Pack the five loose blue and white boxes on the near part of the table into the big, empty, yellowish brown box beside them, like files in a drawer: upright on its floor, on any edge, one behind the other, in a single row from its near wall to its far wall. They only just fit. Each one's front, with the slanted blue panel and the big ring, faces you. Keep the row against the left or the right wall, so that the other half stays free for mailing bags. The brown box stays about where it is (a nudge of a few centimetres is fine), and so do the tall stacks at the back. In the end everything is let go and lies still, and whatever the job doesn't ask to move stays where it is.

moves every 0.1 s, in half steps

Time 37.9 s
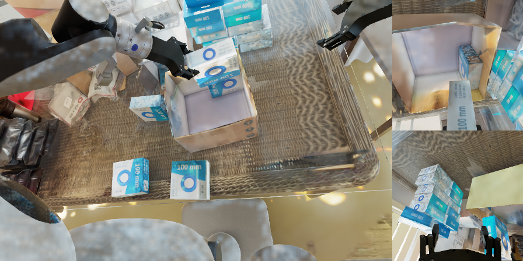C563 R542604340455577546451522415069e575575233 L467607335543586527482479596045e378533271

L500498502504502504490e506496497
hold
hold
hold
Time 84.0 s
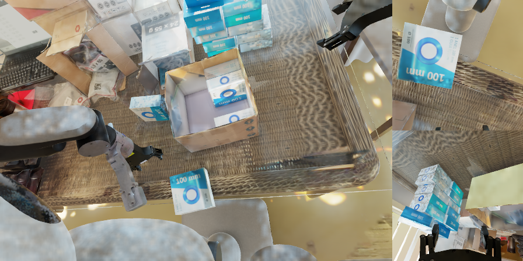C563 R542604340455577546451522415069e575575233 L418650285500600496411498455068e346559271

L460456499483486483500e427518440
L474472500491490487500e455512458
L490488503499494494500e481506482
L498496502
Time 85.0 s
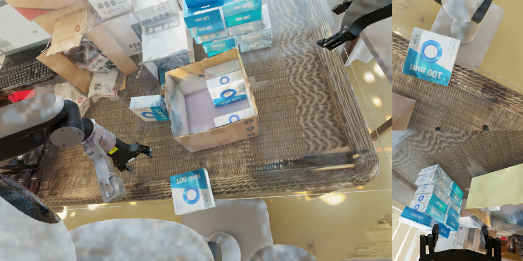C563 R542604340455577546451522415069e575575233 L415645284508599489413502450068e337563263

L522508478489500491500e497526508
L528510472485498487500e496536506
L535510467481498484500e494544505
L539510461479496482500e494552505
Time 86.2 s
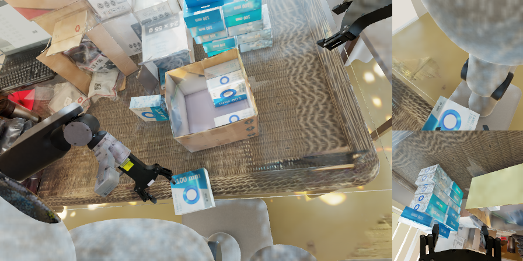C563 R542604340455577546451522415069e575575233 L436645262552569450425509434068e332596258

L520488474464480477500e488566451
L514490479466478479500e487560443
L508490483466476479500e487554437
L499492486465474481500e486546433
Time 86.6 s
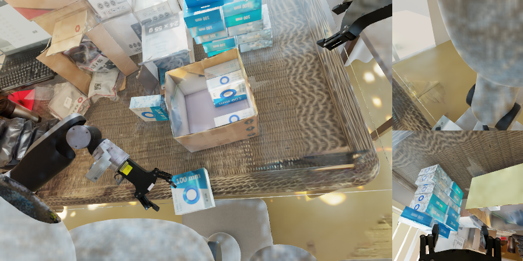C563 R542604340455577546451522415069e575575233 L439642258567550445435503424068e330607248

L495496492465474483500e488538431
L488500495467474485500e490532431
L482502496469474487500e490524431
L478506496469476489500e490516431
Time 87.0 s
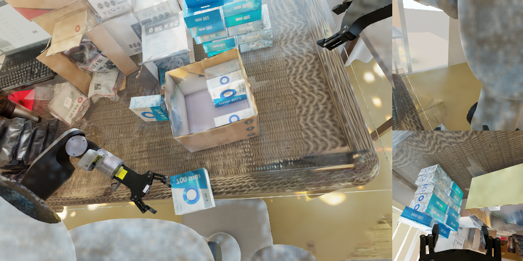C563 R542604340455577546451522415069e575575233 L437640257581530450450491414068e328613235

L474510498471476491500e492508435
L472512498472476494500e491502437
L470512497474478496500e491496441
L468514497476480496500e492492447
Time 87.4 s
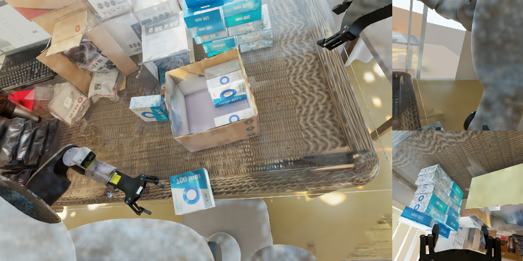C563 R542604340455577546451522415069e575575233 L431642257590516460465475410068e326613221

L468514497478480498500e492488451
L470516495478482498500e494486455
L472514496480484500500e495484463
L472514496484486501500e495484467
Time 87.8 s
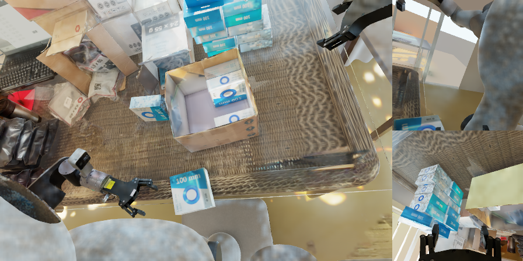C563 R542604340455577546451522415069e575575233 L425644256595510469475464410068e325611213

L476512496486488501500e496484474
L480512494488490501500e496486480
L484508497492494501500e497490484
L488506497494496501500e499492488
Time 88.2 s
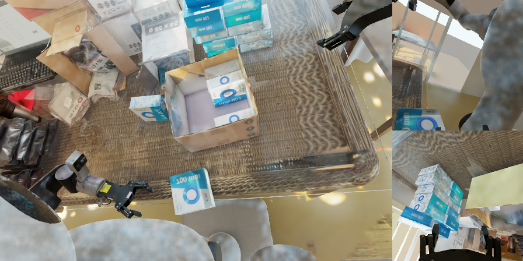C563 R542604340455577546451522415069e575575233 L421646256596508474480457412068e324608209

L492504499e499494492
L496504500e498496496
hold
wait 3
L502498498496496496500e503502492
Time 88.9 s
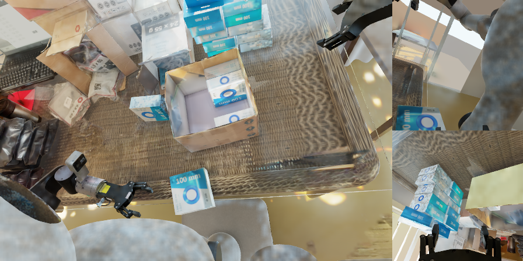C563 R542604340455577546451522415069e575575233 L421646255596508475481456412068e324608208

L510494495489488485500e510514475
L515492491482476474500e522526450
L513494491475466466500e533530425
L501498492469458465500e542526409
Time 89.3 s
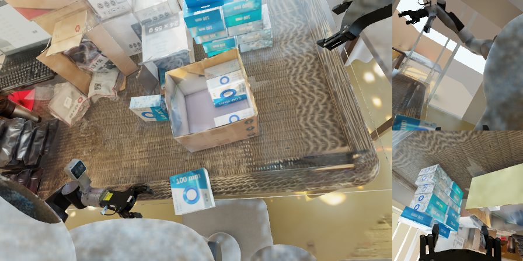C563 R542604340455577546451522415069e575575233 L423644255599487493487448416068e329612198

L489506493469452469500e547512400
L476514494470452475500e546498404
L473518492473460482500e541490421
L480514494483474490500e526490450
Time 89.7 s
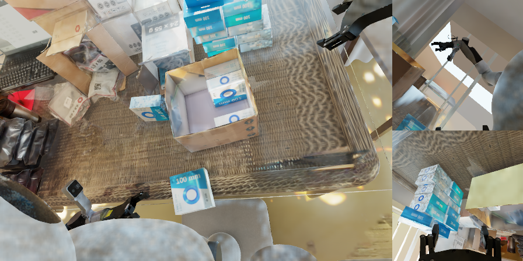C563 R542604340455577546451522415069e575575233 L419646254593473525501434425068e336613182

L492506495492490497500e512494479
L498502500
hold
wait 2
L504514502488492495500e511502489
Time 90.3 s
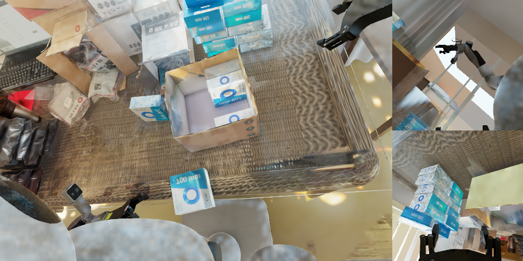C563 R542604340455577546451522415069e575575233 L418647254592473529503432427068e339612178

L514554503455472486500e529504466
L531606489416454477500e551500440
L550640452394452473500e566494427
L563634421398462473500e566490433
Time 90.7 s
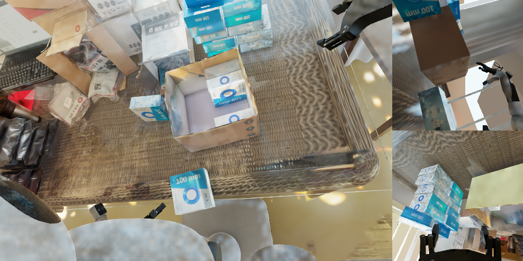C563 R542604340455577546451522415069e575575233 L425669250574489566505402479068e347612169

L554590428429478482500e546488456
L527536462471492491500e520494480
L507506491494498497500
hold
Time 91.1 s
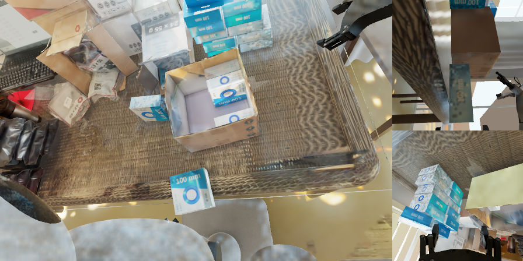C563 R542604340455577546451522415069e575575233 L430676243569500572500400500068e352611164

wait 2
L509500509
L517500517
L520498522
L522498522502498500500
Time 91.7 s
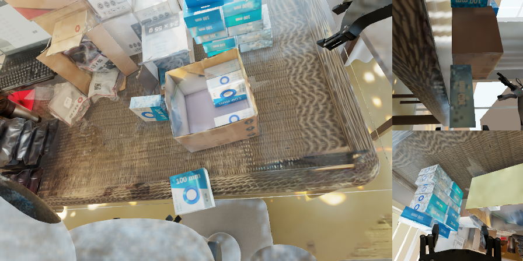C563 R542604340455577546451522415069e575575233 L433677246569501573500400501068e354613164

L524498522
L522496522
L518496522
L513498513
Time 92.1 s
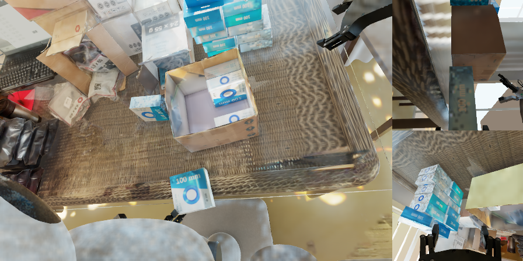C563 R542604340455577546451522415069e575575233 L436677250568500573500400500068e356616165

L511498511
L513500513
L509498511
L506498504502498500460
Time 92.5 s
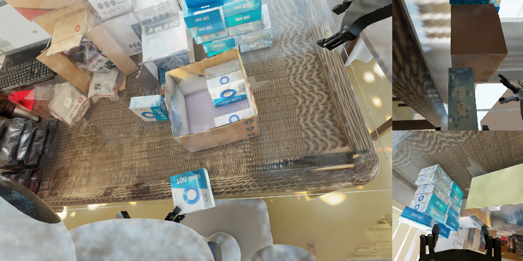C563 R542604340455577546451522415069e575575233 L438676252568500573500400500063e357617165

L502498500502500500460
L502500500500500500460
L500500500500500500460
L500500500500500500460
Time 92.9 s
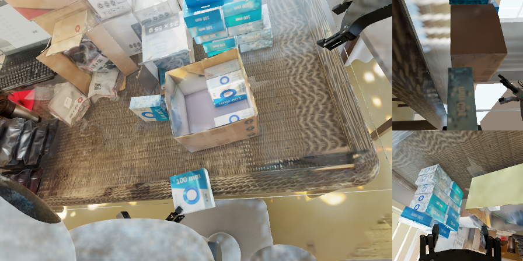C563 R542604340455577546451522415069e575575233 L438676252568500573500400500045e357618165

L500500500500500500460
L500488500
L500476500
L500474500
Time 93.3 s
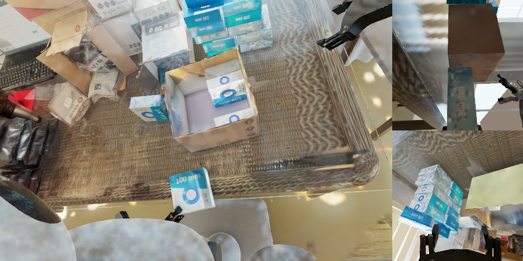C563 R542604340455577546451522415069e575575233 L439674252568500573500400500045e356616164

L498474500
L498470500
L498468500
L498476500
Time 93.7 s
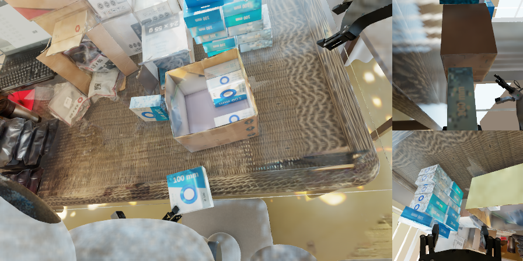C563 R542604340455577546451522415069e575575233 L438669252568500573500400500045e355613163

L498488500
hold
hold
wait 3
L487498511506502504490e491502507
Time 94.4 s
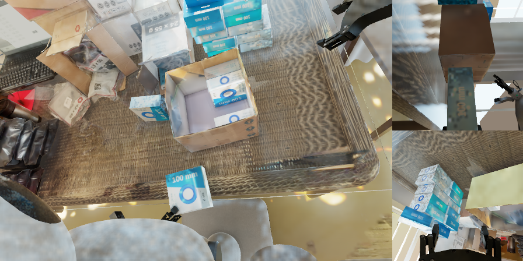C563 R542604340455577546451522415069e575575233 L438668252568500573501400500045e353612164

L452492542521504514490e467508529
L412472585544510524490e437512559
L383442620563514534490e414510587
L375406642577518541490e405496606
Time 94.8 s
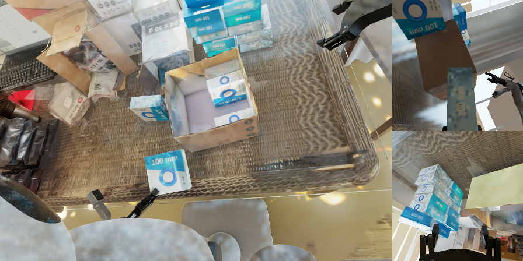C563 R542604340455577546451522415069e575575233 L420659270574489567517407467045e341612176

L389366645585522543490e406480616
L414338631585524539490e418464615
L443334602577524535490e435456603
L468358568564520530490e453456580
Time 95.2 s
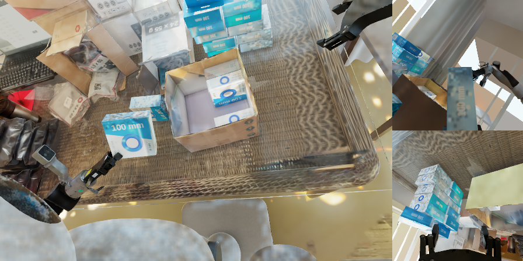C563 R542604340455577546451522415069e575575233 L404629292587479544527446421045e326607196

L485406537541512518490e474468550
L495460516515506507490e490486521
L498492504
hold
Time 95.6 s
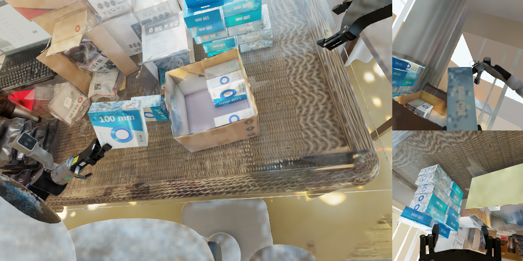C563 R542604340455577546451522415069e575575233 L403621296590479538526457414045e324603201

hold
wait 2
L500500502e502504500
L499502506e502508500
L499502510500498498490e504512502
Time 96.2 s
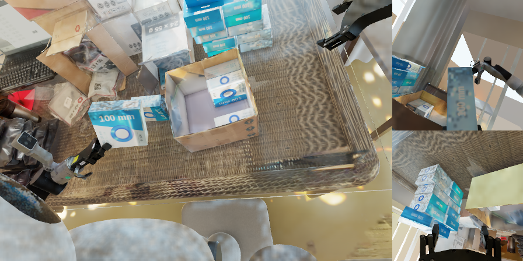C563 R542604340455577546451522415069e575575233 L403621296590479538526457414045e324604201

L501504512e506518504
L502504518496500496490e507524507
L504504522e509530511
L508502527496500496490e511534515
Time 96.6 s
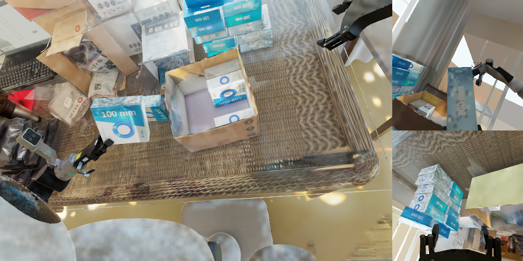C563 R542604340455577546451522415069e575575233 L404622300590478539525454415045e325609203

L514502529497502494490e514540521
L519500532497504494490e516544529
L527498534497506494490e517544536
L537494537497508494490e520546546
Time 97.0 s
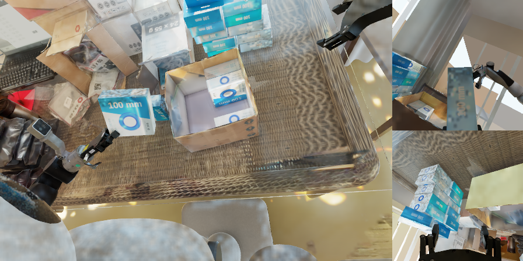C563 R542604340455577546451522415069e575575233 L408623306590476536520450416045e328617209

L547492538497512494490e523546554
L555488539498516496490e525544564
L565482538498518498490e526538572
L575476537498520498490e527530581
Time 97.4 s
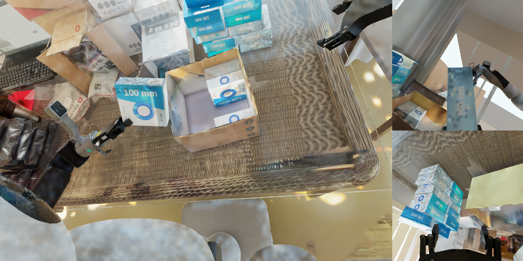C563 R542604340455577546451522415069e575575233 L420621313593475527510447416045e333625222

L583474533500524500490e531524589
L590472528501526506490e534514597
L596466522503528508490e533502601
L601464517503530512490e535490605
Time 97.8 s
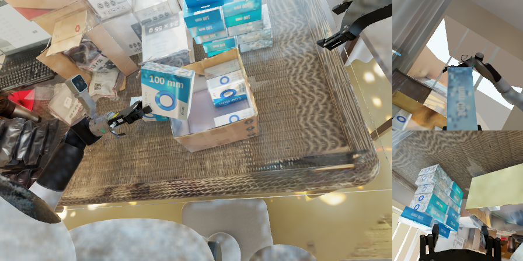C563 R542604340455577546451522415069e575575233 L438617318597479509496446416045e340627240

L603466511504530518490e537478608
L600468505506530523490e539464606
L594470500508530527490e539450604
L589476498511528531490e540438600
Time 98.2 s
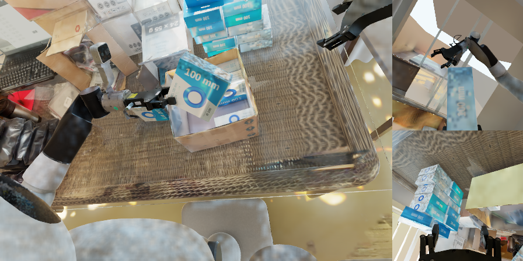C563 R542604340455577546451522415069e575575233 L455613318599494490488446416045e346621259

L581480497513524535490e540428592
L571486496515522539490e541418582
L558490501517518542490e542410574
L546492504516514544490e541406564
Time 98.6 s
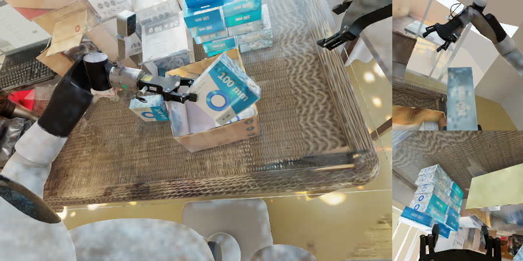C563 R542604340455577546451522415069e575575233 L470612317593526475490451413045e355603276

L533494511518510544490e540402552
L523494518521506542490e539402541
L512494523521502542490e537402531
L502494528521500542490e536406523
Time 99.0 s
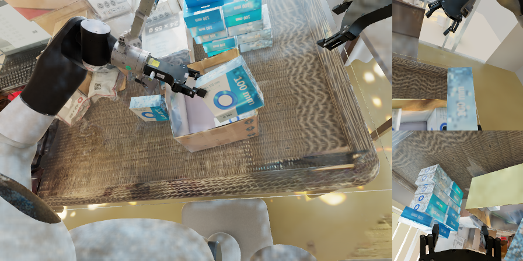C563 R542604340455577546451522415069e575575233 L473612321580555477501460408045e363585284

L495490532521496538490e535410515
L489484533519494534490e530418507
L485482533517494532490e528426502
L483482531516494527490e526434498
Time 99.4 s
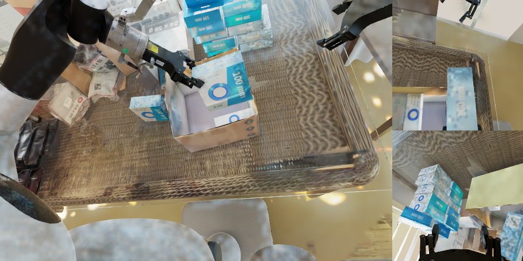C563 R542604340455577546451522415069e575575233 L471610327565575487512473404045e368570286

L484482527514494523490e520446496
L484484525513494517490e514458495
L490488517509494513490e510468495
L493492511505496508490e506480497
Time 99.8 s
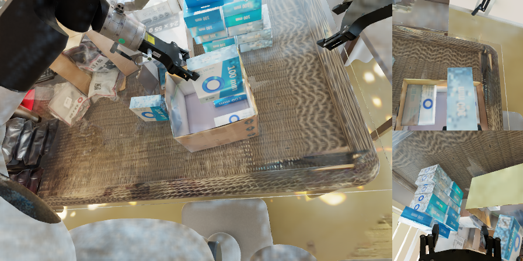C563 R542604340455577546451522415069e575575233 L468607331557582495518481403045e371562285

L497496506e504492498
L498498504
hold
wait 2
L500512502
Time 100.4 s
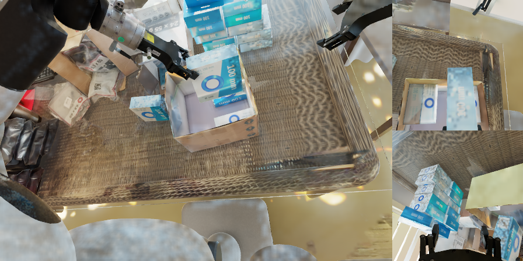C563 R542604340455577546451522415069e575575233 L468607331556583496519482403045e372562285

L500524500
L502532498
L502530498500500498490
L502530498e490498497
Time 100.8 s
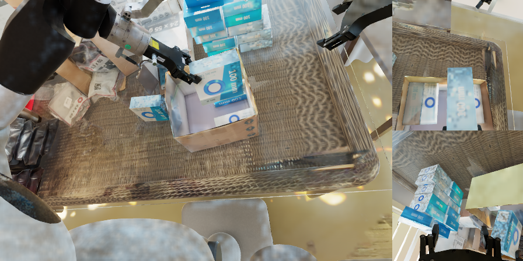C563 R542604340455577546451522415069e575575233 L469613331556583496519483403045e371564285

L500530496e492492495
L496526502
L498526500500500498490
L500530498
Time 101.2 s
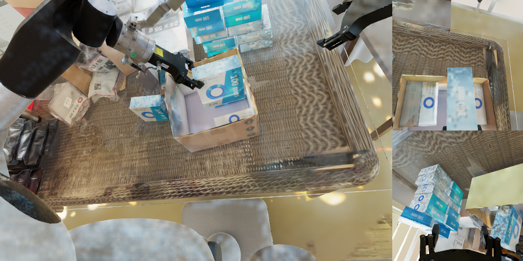C563 R542604340455577546451522415069e575575233 L468618331557582496518483403045e370564285

L500532498e494500497
L502530498e496496498
L498530502502498500490
L502530498
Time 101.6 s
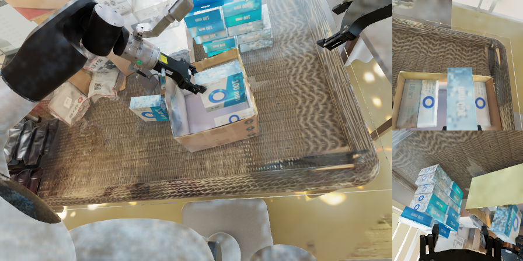C563 R542604340455577546451522415069e575575233 L469624331557582497519483403045e369566285

L500528496
L502526496
L500530498e498502500
L500532498e498502500
